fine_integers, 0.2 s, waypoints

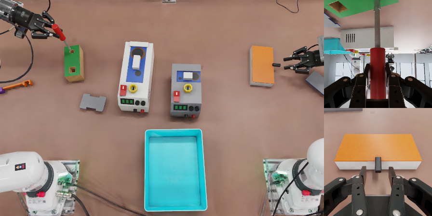R 518 -565 63, 11 83 -54, 99 -13 0, 42. L 606 493 210, -23 -88 -42, 97 -25 0, 26. Camera -38 27 1054, 32 1 -95, -1 -100 -1
51789,-56489,6333,-17355,-15283,-9449,4163,60591,49271,20956,17387,13497,-11208,2628

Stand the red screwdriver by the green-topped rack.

51734,-56475,6407,-17369,-15295,-9411,4205,60582,49370,20066,17568,13420,-11061,0
